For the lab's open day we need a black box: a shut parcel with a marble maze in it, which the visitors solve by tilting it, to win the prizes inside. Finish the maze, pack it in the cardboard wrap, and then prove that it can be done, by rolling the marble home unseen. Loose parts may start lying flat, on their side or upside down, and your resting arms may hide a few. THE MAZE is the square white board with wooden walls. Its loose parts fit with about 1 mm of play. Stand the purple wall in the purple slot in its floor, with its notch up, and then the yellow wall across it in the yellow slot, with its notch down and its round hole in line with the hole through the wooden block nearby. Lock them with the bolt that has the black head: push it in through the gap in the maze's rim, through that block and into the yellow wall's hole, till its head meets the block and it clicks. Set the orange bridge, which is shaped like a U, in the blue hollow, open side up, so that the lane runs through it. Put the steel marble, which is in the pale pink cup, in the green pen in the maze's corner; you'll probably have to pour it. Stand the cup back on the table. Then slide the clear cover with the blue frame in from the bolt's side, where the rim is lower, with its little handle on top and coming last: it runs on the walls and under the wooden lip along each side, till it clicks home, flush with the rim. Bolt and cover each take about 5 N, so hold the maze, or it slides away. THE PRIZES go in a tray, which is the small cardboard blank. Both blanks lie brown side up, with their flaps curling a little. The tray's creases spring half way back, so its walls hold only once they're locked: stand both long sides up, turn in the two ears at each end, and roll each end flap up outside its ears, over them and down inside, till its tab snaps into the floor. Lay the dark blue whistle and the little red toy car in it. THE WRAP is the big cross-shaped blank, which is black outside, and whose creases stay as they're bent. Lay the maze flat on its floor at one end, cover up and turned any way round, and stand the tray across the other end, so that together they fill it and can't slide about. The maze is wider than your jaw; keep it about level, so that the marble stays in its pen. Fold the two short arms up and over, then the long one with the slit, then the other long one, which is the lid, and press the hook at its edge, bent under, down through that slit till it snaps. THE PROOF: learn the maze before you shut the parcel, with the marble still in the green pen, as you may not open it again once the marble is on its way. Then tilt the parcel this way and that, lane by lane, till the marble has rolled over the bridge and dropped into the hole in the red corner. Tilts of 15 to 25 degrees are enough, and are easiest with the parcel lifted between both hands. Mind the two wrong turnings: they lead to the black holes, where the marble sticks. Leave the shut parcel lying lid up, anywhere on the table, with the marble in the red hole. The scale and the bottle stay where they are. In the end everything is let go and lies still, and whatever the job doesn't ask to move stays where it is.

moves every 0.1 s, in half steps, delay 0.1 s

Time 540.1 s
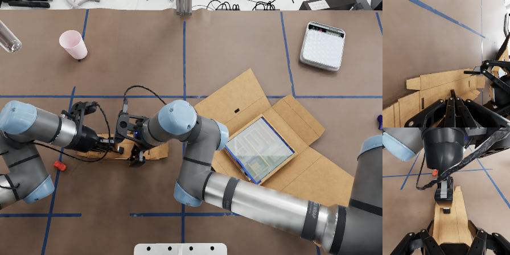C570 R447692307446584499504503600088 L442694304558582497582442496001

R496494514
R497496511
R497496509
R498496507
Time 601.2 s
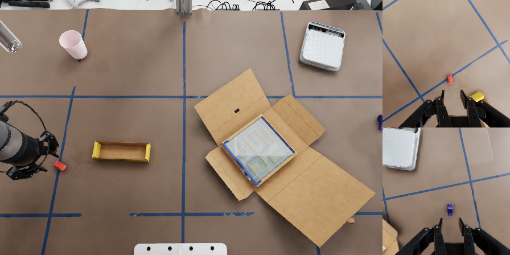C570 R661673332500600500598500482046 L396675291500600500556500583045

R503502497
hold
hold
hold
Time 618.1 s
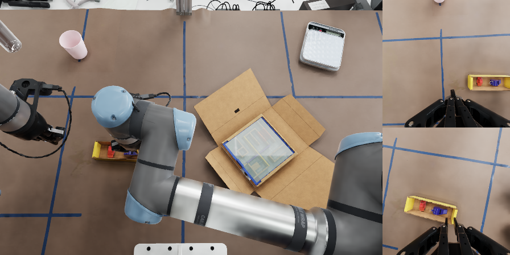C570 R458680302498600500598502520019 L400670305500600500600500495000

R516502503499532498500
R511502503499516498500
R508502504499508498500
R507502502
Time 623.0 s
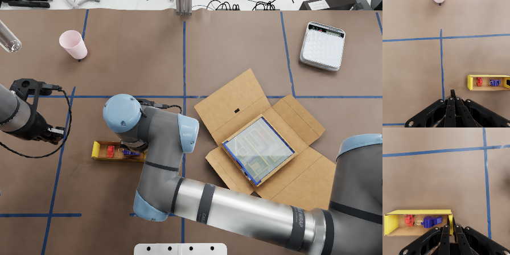C570 R461691303500600500600500496009 L400670305500600500600500495000

R536402510500474500491 L653464467502532493500
R564382524500454500491 L690472458503540491500
R597380537500430500491 L714482453503544491500
R621382544500414500491 L725490449503544489500
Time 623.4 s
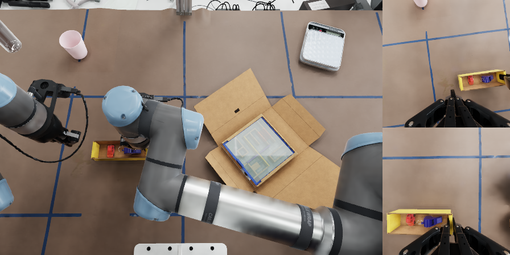C570 R465681304500600500600500505009 L416666302503600500599497484000

R639398551500402500491 L731494447503546489500
R651412556500396500491 L733498447503546489500
R663436560500394500491 L735500446503546491500
R673454564500392500491 L735500446505546490500
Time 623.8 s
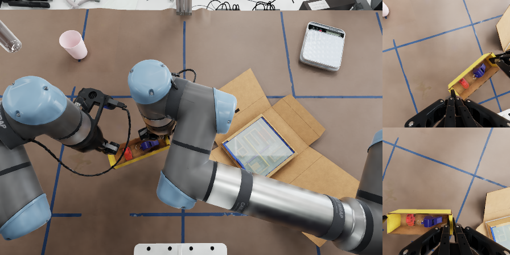C570 R480669310500600500590500543009 L443665296508600501594493465000

R678470566500392500491 L735500446505546490500
R682480567500392500491 L735500446505546490500
R682486567500392500491 L735500446503546489500
R684488567500392500491 L735500446503546489500
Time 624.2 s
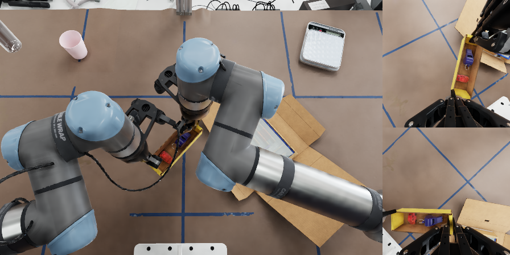C570 R502665318501600500563500578009 L471665290512599501585490448000

R682488567500392500491 L730508445503546489500
R684490567500392500491 L728512446505546488500
R682494567500392500491 L705548451505546490500
R680500566500392500491 L686582457507546489500
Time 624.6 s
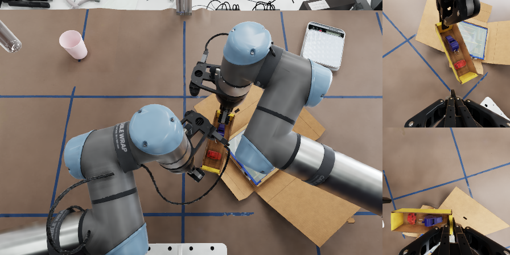C570 R524664326501600500522500598009 L499666284517599499573487433000

R675516563501392502491 L632576467506534492500
R670532562499392503491 L585560478503524495500
R663558559499392503491 L548536487501512497500
R658580558500392500491 L525518492501506497500
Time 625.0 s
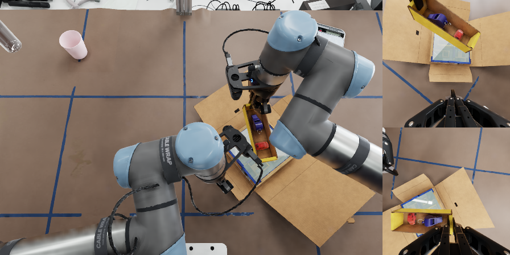C570 R542665333501600500482500598009 L516674280520598499562486423000

R618568543500418500491 L513508496
R580548530500444500491 L508504498
R545528517500468500491 L504502499
R524512509500484500491
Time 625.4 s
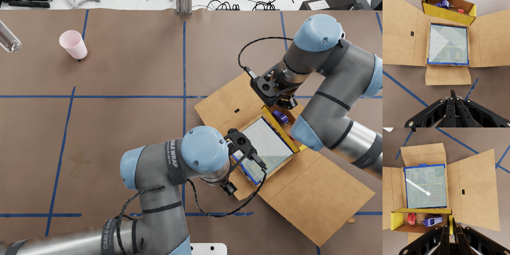C570 R559674339501600500445500584009 L518676279521598499560486421000

R512504505500492500491
R505500503
hold
hold
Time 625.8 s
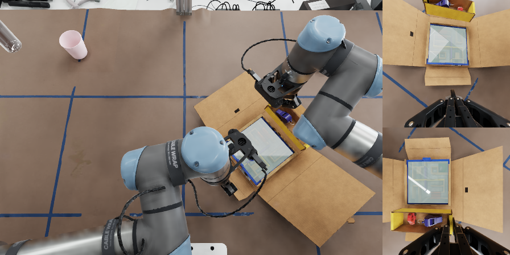C570 R562675340501600500439500579009 L519677279521598499559486421000

hold
hold
hold
hold
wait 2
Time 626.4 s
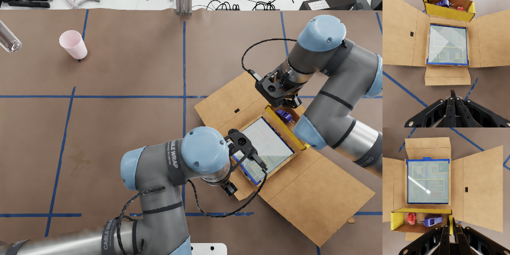C570 R562675340501600500439500579009 L519676279521598499560486421000

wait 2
R498506501
R498512501497496499491
R497518499497494499491
R499524498497492499491
R499534498497494499491
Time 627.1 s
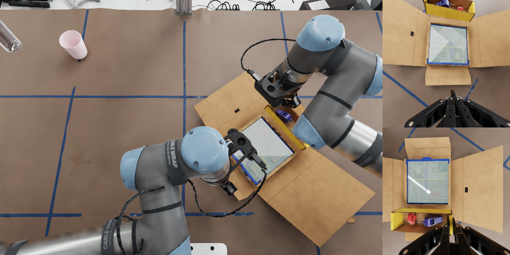C570 R562675340501600500439501579009 L519676279521598499560486421000

R499544498
R499552498
R500556500
R500558500
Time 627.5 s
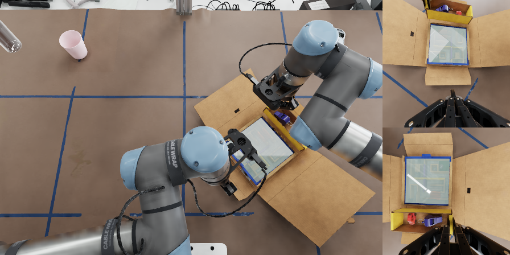C570 R562679340501600499437502578009 L519676279521598499560486421000

R500560500
R502554499
R502550499
R502536499
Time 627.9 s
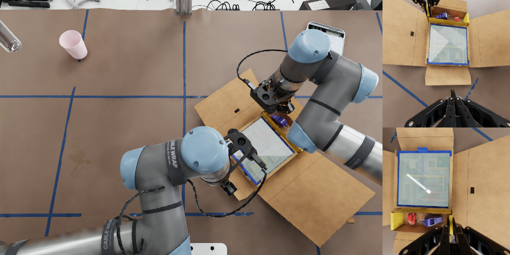C570 R562686340501600499437502578009 L519676279521598499560486421000

R502524499
R501514497
R499508498
R499504498
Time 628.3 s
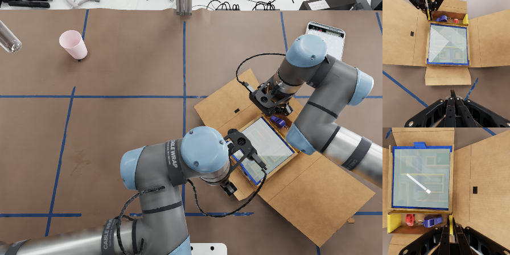C570 R562690340501600499437502578009 L519676279521598499560486421000

R501504497
R503504497
R503504497
R503504497
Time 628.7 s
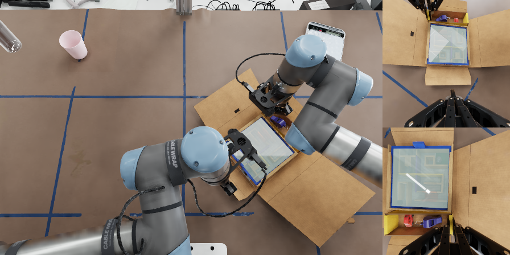C570 R561690341501600499437501578009 L519676279521598499560486421000

R503504495
R503504495
R505504494
R505504494
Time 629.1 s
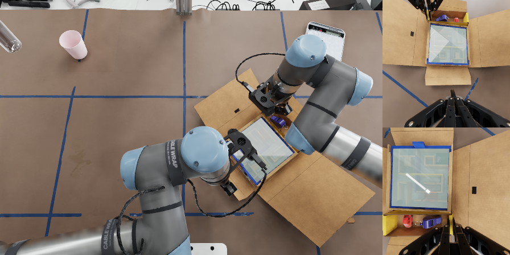C570 R561690341501600499437501577009 L519676279521598499560486421000

R505504494
R505504494497500499514
R505504494497500499509
R505504494497500499509
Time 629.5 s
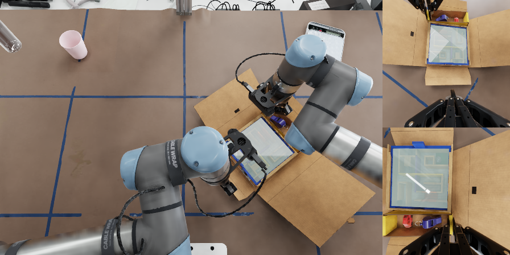C570 R561690341501600499437501577009 L519676279521598499560486421000

R505504494497500499509
hold
hold
hold
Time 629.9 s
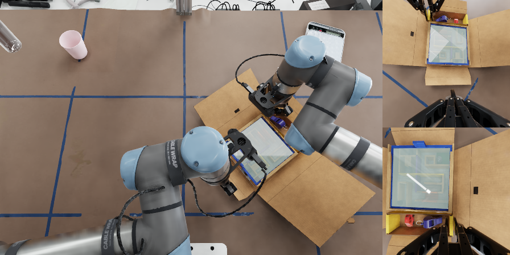C570 R562691340501600498437502577018 L519676279521598499560486421000

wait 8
R500474500
R500450500
R500426500
R500412500
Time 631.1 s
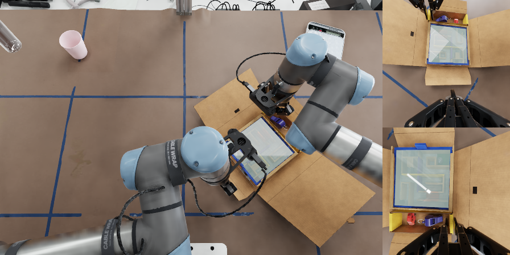C570 R562688340501600498437502577018 L519676279521598499560486421000

R500428500
R500450500
R546470500497500505482
R592486501495502510482
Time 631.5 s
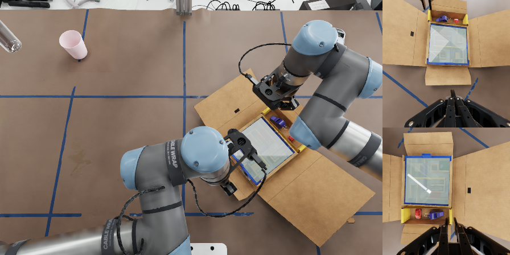C570 R562680340501600498437502577018 L519676279521598499560486421000

R636494500492504515482
R664496502489504518490
R680498501488504521500
R687498501488504521500
